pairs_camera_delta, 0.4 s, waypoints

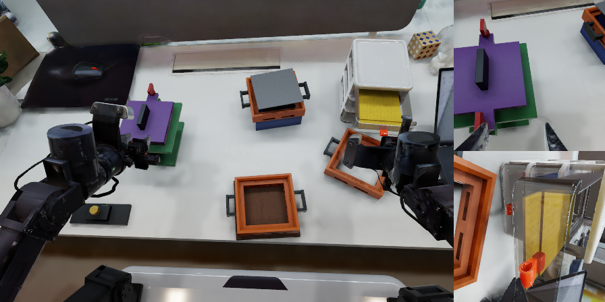R 369 -26 673, 21 -47 86, 0 -88 -48, 0. L -191 -25 620, 25 -43 87, 97 15 -21, 37. Camera 742, -11 -48 -87

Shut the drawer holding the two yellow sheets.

R: position x=+6 y=-47 z=+18 rotation rx=+1.2 ry=-0.6 rz=-0.5 | L: position x=-1 y=+0 z=+0 rotation rx=+0.3 ry=-0.1 rz=-0.1 grip=+1
